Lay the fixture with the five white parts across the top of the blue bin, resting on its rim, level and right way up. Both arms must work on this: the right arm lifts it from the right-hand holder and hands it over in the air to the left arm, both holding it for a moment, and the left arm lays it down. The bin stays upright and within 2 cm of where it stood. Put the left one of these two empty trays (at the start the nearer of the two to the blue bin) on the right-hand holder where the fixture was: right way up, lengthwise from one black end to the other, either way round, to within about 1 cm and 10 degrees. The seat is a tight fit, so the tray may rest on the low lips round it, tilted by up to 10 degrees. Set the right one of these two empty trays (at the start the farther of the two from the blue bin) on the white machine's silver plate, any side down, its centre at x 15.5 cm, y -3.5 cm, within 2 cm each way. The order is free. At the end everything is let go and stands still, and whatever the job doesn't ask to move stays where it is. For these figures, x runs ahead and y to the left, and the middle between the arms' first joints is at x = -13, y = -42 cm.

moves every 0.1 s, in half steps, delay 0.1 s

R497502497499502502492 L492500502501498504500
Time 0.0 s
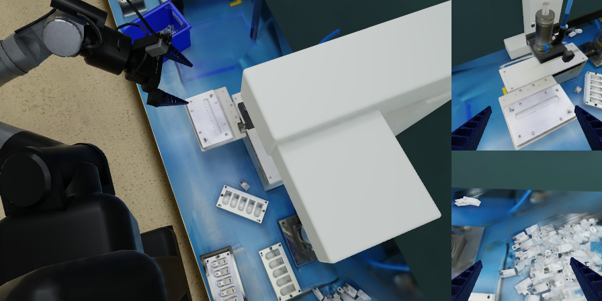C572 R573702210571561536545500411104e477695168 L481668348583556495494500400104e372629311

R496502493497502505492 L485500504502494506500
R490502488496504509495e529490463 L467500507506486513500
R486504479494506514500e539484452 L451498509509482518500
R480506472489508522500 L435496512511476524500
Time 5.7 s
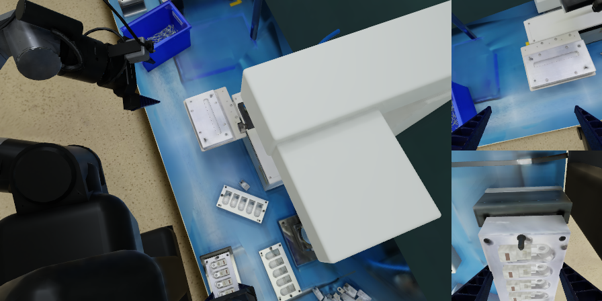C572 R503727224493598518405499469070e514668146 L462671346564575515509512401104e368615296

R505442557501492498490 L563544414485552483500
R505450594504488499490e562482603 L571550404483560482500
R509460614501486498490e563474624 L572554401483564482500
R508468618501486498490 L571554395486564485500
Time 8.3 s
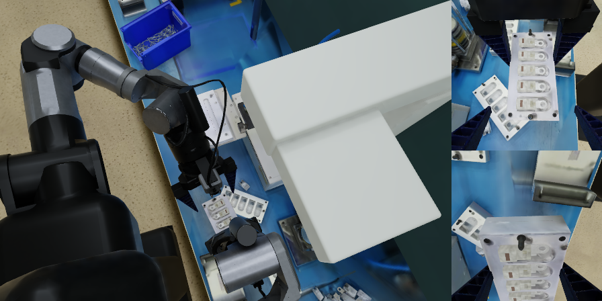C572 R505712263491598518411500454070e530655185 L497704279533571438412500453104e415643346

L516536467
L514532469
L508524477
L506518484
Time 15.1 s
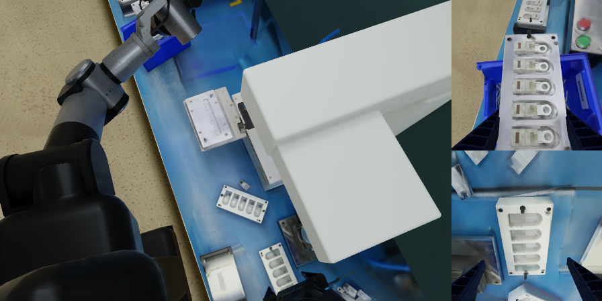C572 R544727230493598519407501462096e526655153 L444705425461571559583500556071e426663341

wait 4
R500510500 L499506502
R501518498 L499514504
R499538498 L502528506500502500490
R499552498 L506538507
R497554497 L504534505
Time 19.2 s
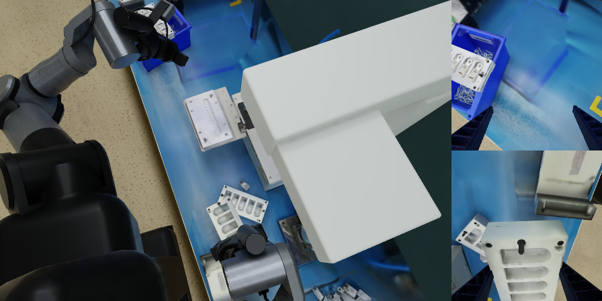C572 R507713261491598518411500454070e529658182 L466690386537580547577502436100e390656326

R492492508e512472507 L533490410497566497500
R499496504 L532492406497564497500
R501498502 L532498398498566494500
R501496504 L533502393500566492500
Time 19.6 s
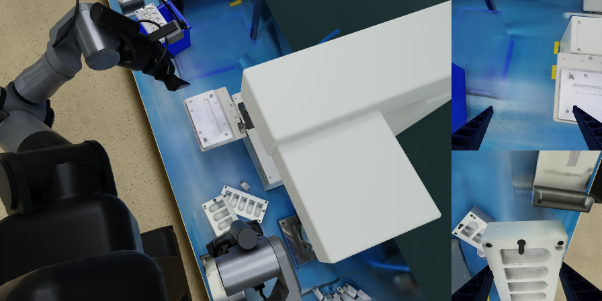C572 R506712261491598517411500454070e530655184 L472689368554580524542499409100e386656322

R501496504 L531508386499564490500
R501496504e508484498 L531512377499566488500
R499496502e508482498 L529516374499566488500e495514481
L531516371501566487500e501512489
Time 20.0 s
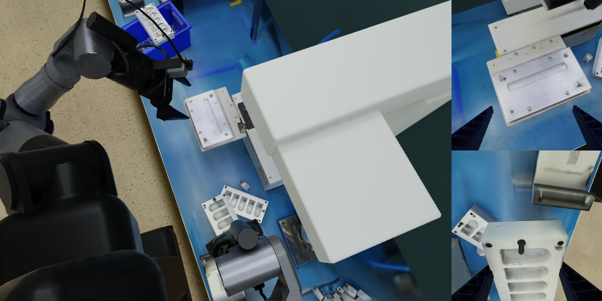C572 R506712262491598518411500454071e531654184 L480691341566574490488498401100e385661317

L530520367499564490500
L533522364498564492500
L535522364498564494500
L535522364501562496500
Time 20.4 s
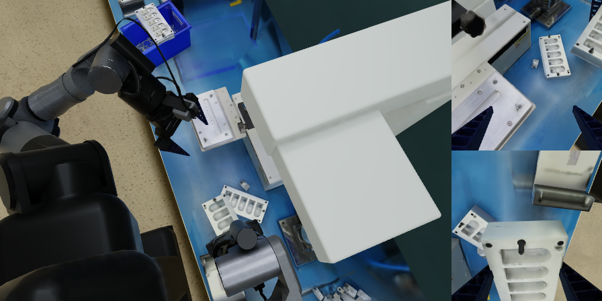C572 R505712262491598518411501454071e531653183 L487695313559570460445500417100e390664320

L535524370502558499500
L535522378502556499500e581500567
L529518401500546500500e578500555
L521516419501536502500
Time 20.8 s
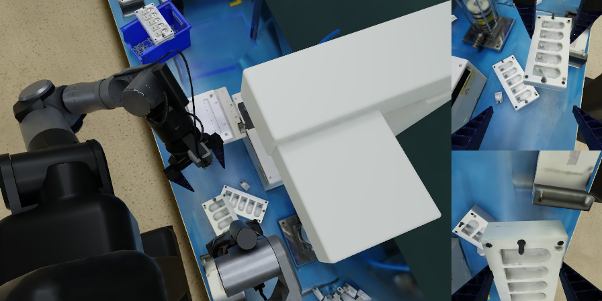C572 R505712262491598518411500454071e531653183 L493700289540570441417500444100e402666330

Re504488499 L515510448501522502500
Re504488499 L510506468500514500500
L505504488502506499500
hold
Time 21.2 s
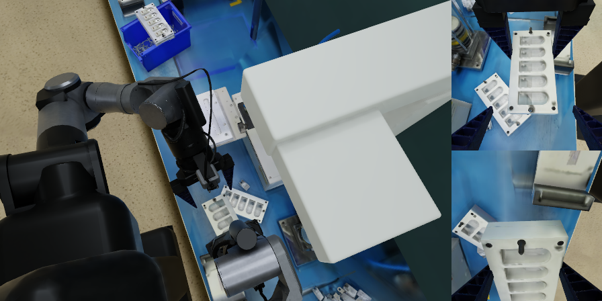C572 R505712262491598518411500454071e532652183 L495701282533570437412500453100e411667334

hold
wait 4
L502506493
L505512488
L512524474501502502500
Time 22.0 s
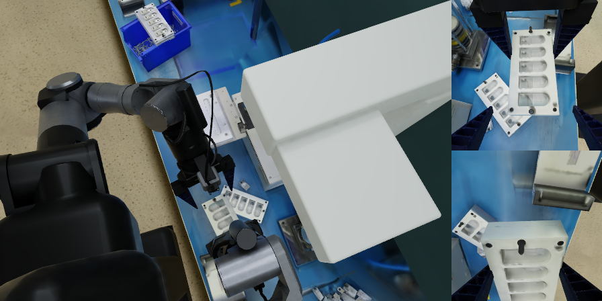C572 R505712262491598518411500454071e532651183 L496702281533571438412500453100e413668334

L516534467
L515536465
L514534467
L512524476
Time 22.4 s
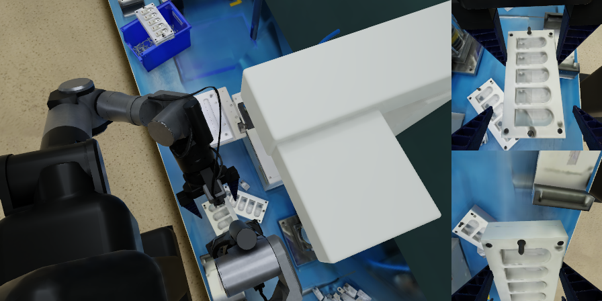C572 R505712262491598518411500454071e532651183 L499710274532572438411500454100e416671332

L507518481
L504510493501500502460
L501504498501500502460
L501500502500500500460
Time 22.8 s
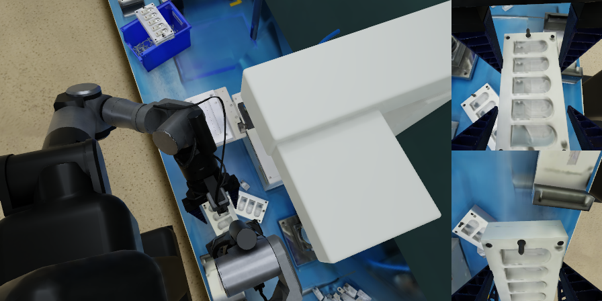C572 R505712262491598518411500454071e532651183 L500712272532572438411500454071e418673331

L498502501500500500460
L498502501500500500460
L500502500500500500460
hold
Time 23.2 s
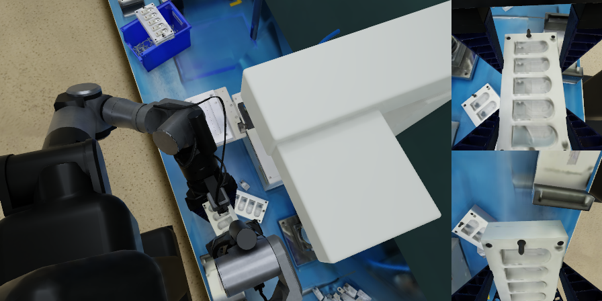C572 R505712262491598518411500454071e532651183 L500712272532572438411500454071e418673331

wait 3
R501500502500500500530
R501500502500500500531
R500500500500500500526
R499502498500500500507 L501496498
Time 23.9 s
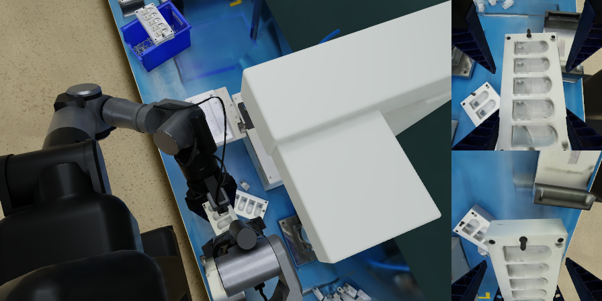C572 R506711262491598518411501454096e532651183 L500712272531572439411500454071e418673331

L501496498
L501496498
L502496499
L496494509500496500490
L493492519500494500490
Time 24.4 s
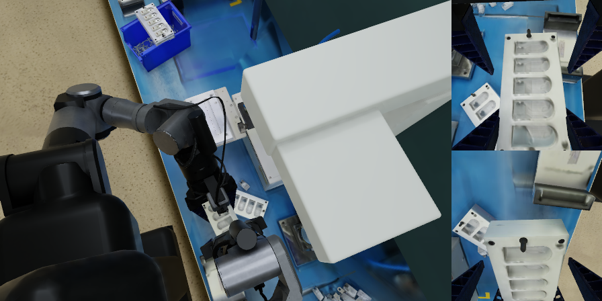C572 R506712262491598518411501454099e532651183 L500711273532572438411500454071e416672331

L480484541500488500490
L473478559499482498490
L460470588500474500490
L453462606500468500490
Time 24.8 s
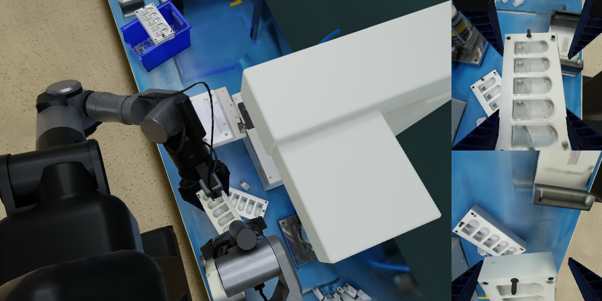C572 R505712262491598518411501454099e532651183 L495707284539571442417499443071e404667329

L451462623502464499490
L450462628502462499490
R504502505500494500500 L459472638500458500490
R505506509499490498500 L469478643500458500490
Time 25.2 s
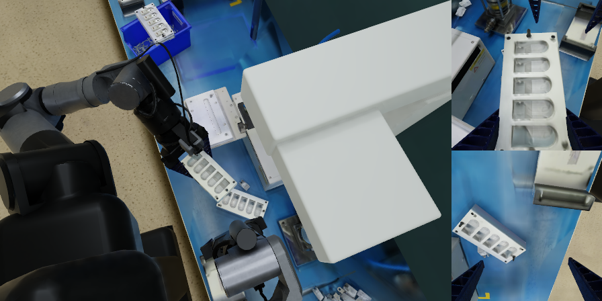C572 R506712262491598518412501452099e532651184 L486699309554570454435501424071e389660323

R508514523501480496500 L485492641501460502490
R511518534502470493500 L498500635501462502490
R520526549501460489500 L506504610500470500490
R522532558503452487500 L509504591500476500490
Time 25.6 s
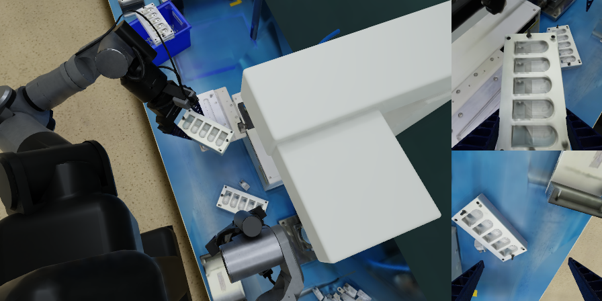C572 R508716269492598517425506434099e531651190 L484698335564571470456501410071e387658322

R525536561503450487496 L506504560500484500490
R527536559501450487500 L504502538500490500490
R522530550501458489500 L501500518
R517524541502468491500 L500500508
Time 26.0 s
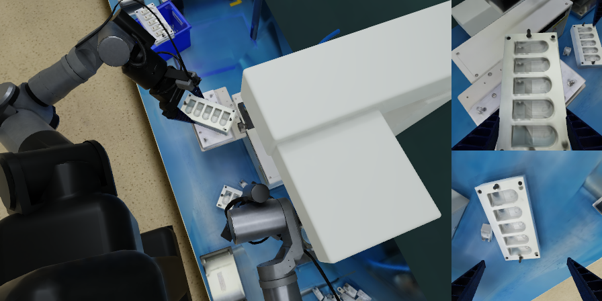C572 R512722279494598517452512413096e528650201 L485699343566571474463500407071e388658323

R512516528501478496500 Le505512496
R507510517499488498500 Le507514496
R504504507
hold
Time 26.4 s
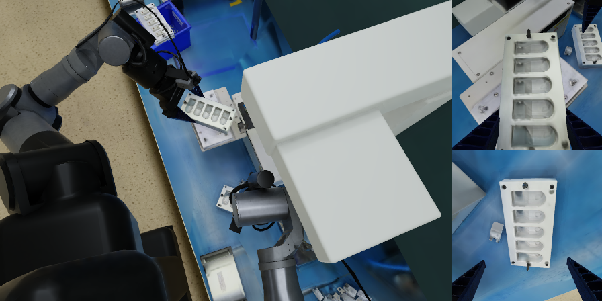C572 R514725284495598517465514407096e525650207 L485699344566571474463500407071e389660323

hold
hold
hold
hold
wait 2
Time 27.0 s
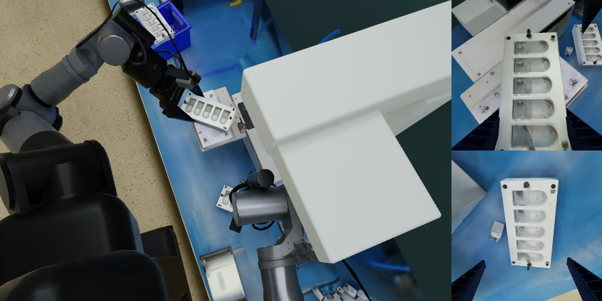C572 R514725285495598517465514407096e525650207 L485699344566571475464500407071e389660323

R508504498499500496492
R513508496498500492492
R523522494494502487495
R529536492493502483500
R519546495497500488500 L500506500501498502490
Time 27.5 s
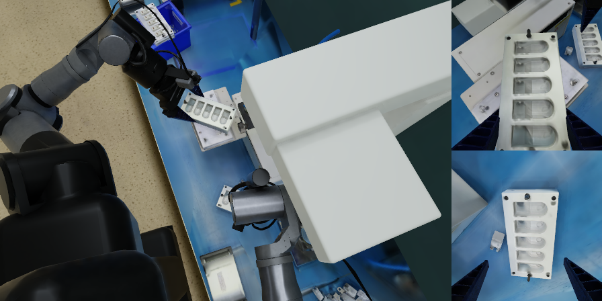C572 R517728284502599514466514407089e525650208 L485699344566571475464500407071e389660323

R506550498 L500514500501498504490
R499546498 L501518498
R499542498 L501520498e507514496
R501532498 L502518499e507516494
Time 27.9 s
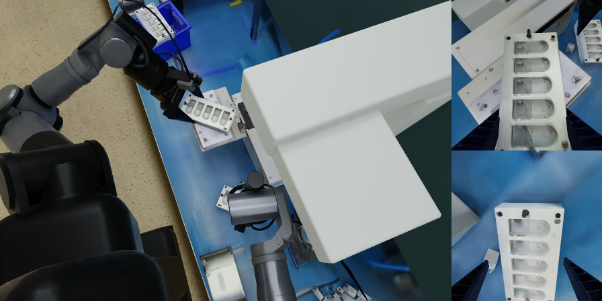C572 R519738284506599514466515407089e522653209 L485702344565572476465500406071e389661323

R499524498e497498505 L501516498
R500512500498502501460e500492506 L499510498501500502520
R504504499498500499460 L499504498501500502520
R502500499500500500460 L501500498500502500518
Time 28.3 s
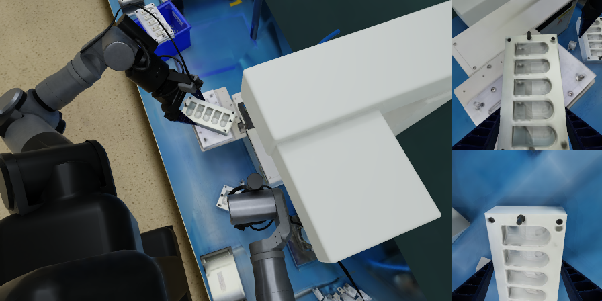C572 R519741283505599513466514407073e522654210 L485704344565572476465500406087e390662322

R502500499500500500460
R502500499500500500460
R500500500500500500460 L498504499
L498504499
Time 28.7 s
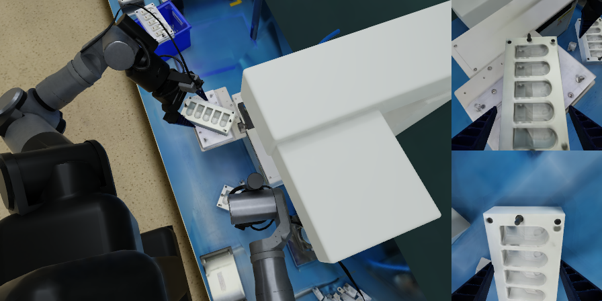C572 R519741283505599513466514407073e522653210 L485704344565572475464500407090e390662322

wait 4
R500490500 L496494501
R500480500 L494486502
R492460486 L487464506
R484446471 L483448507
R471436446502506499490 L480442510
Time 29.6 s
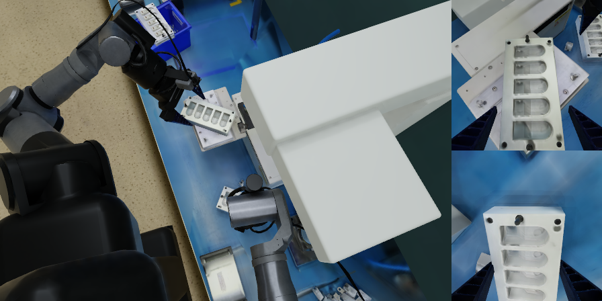C572 R518735279506599512465513407073e525651205 L483698345564572475464500407090e389660323

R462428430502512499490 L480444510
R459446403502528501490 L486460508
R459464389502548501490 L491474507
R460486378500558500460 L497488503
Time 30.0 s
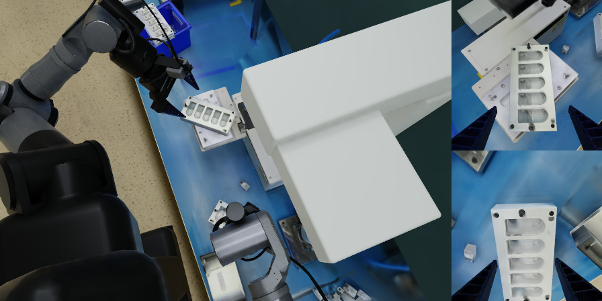C572 R511724260509599511443514419049e531648190 L479689346564572475464500407090e388656324

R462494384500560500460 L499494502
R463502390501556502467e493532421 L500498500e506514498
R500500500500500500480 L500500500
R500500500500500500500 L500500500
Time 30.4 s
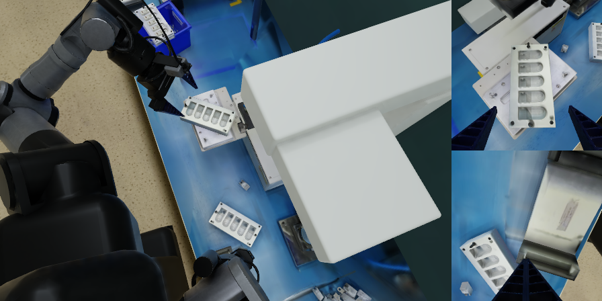C572 R506724244512599508421514440001e532651177 L479689346564573475464500407090e388657324

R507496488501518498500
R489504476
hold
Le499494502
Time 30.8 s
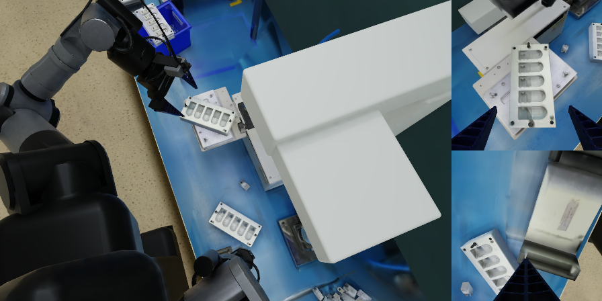C572 R507723243513599508419515443000e532652177 L479689346564572475464500407090e388657324

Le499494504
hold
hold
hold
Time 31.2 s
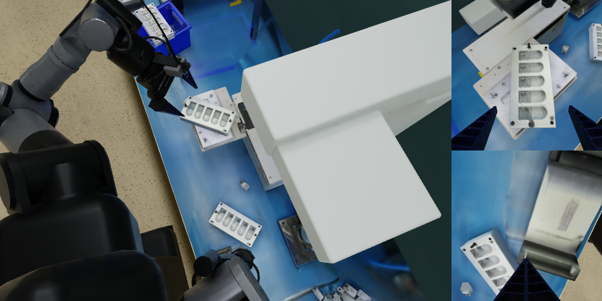C572 R507724243513599508419515443000e532652177 L479689346565572475464500407090e388657324

R500500508501496502540
R500502516501492504540
R505504540500484506540
R506506559499474511540
R512508580497468513540
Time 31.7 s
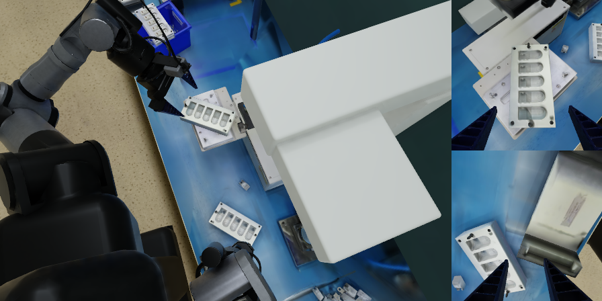C572 R506725250506599508427510432057e532651183 L479689346565572475464500407090e388657324

R514510589498464515537
R515508583497468513520
R515506569497474511508
R509504549498482509500
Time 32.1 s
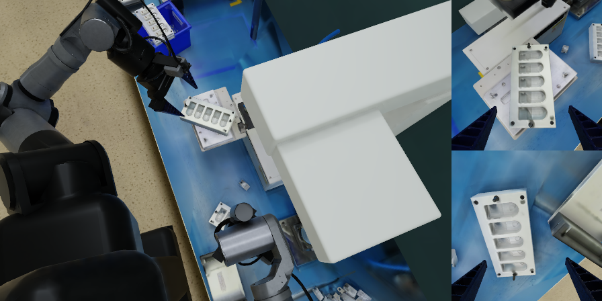C572 R507727266493600506447501415093e530651195 L479689346565572475464500407090e388657324

R509502531499492504500
R506500515
R504498505
hold
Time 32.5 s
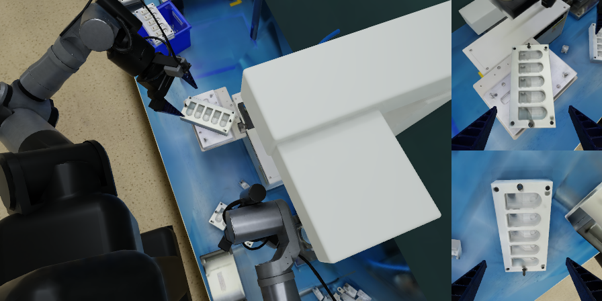C572 R508727269491600505450500413094e528650200 L479689346565572475464500407090e388657324

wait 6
R501508502
R501518502
R500540500
R499554498
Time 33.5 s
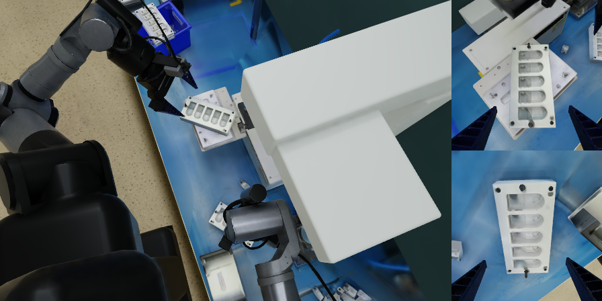C572 R509731270492599506450501413094e527652201 L479689346565572475464500407090e388657324

R499554496
R499548498
R499538498
R499530496
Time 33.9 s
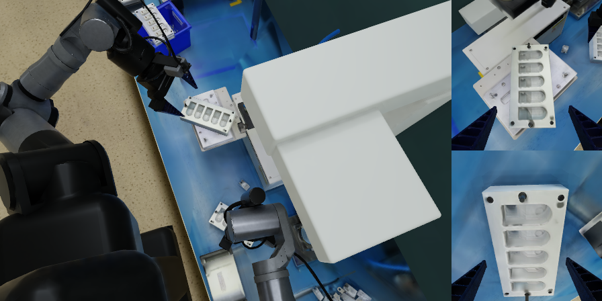C572 R509740270491599505450500413094e525656201 L479689346565572475464500407090e388657324

R499518498500498500460
R499508498500498500460
R500502500500500500460
R500502500500500500460
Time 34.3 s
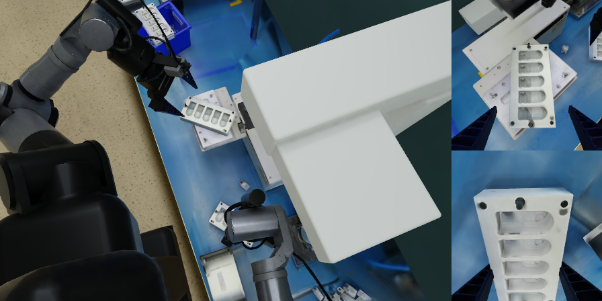C572 R509742270491599505451500413070e525657201 L479689346565572475464500407090e388657324

R499502498500500500460
R499502498500500500460
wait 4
R500494500
R500484500
R501460496
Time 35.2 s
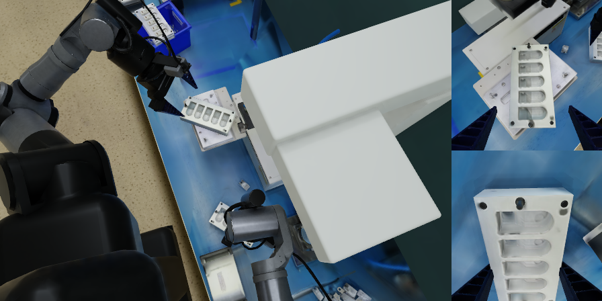C572 R509741269491600505450500413071e526656200 L479689346565572475464500407090e388657324

R503440495
R503424481502504499490
R502414468502508499490
R493434446502524499490
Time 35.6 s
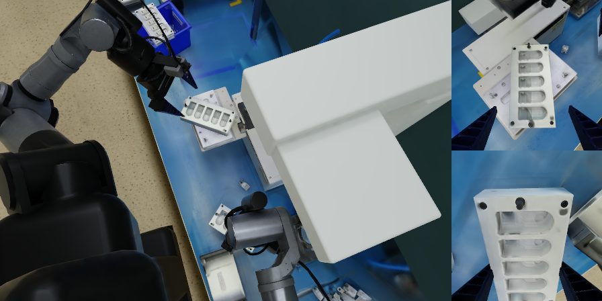C572 R509728264491600505447499415071e529652194 L479689346565572475464500407090e388657324

R484458428502540499490
R474484414500544500490
R472494421502546499490e496526410
R472502423502546501490e489532414
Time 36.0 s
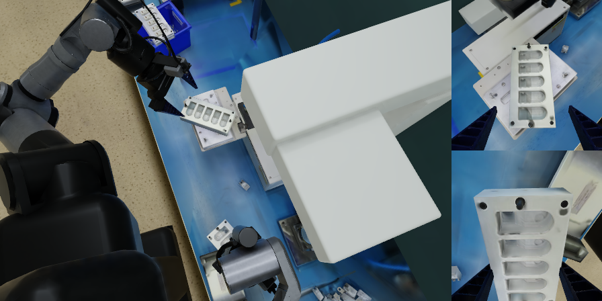C572 R506723248495600507421500438071e532651178 L479689346565572475464500407090e388657324

R471504425502544501490
R477504438502536499490
R479504448502530499490
R486502464500520500490
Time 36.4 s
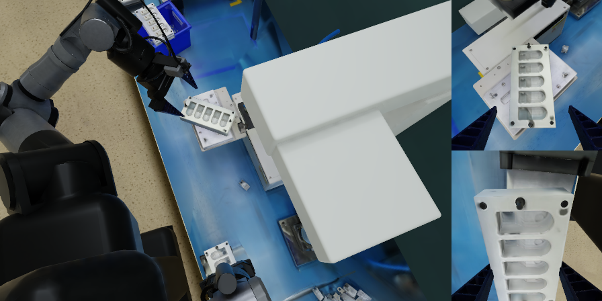C572 R502725235497599510407501464071e529655164 L479689346565572475464500407090e388657324

R489500476500510500490
R496498493
hold
hold
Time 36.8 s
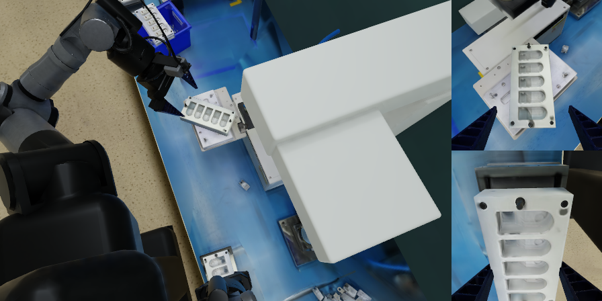C572 R501725232497599510405501468071e528656159 L479689346565572475464500407090e388657324

hold
R503504495
R506508490
R506514490
R503516495
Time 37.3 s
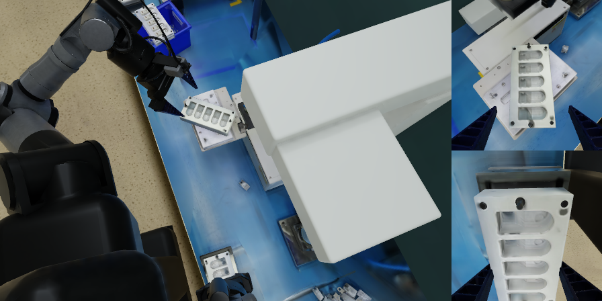C572 R502726231498599510405501468071e528656158 L479689346565572475464500407090e388657324

R503516497
R501514498
R502508499
hold
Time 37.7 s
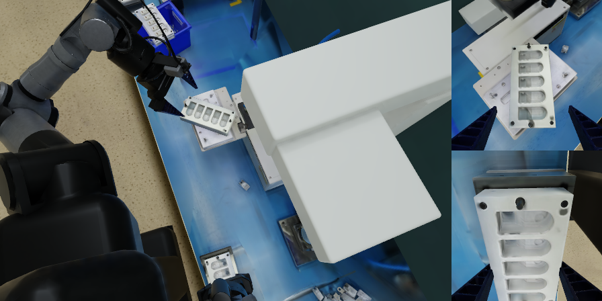C572 R502729230498599510405501468071e527657157 L479689346565572475464500407090e388657324

hold
hold
R500498500500502500523
R500498500500502500523
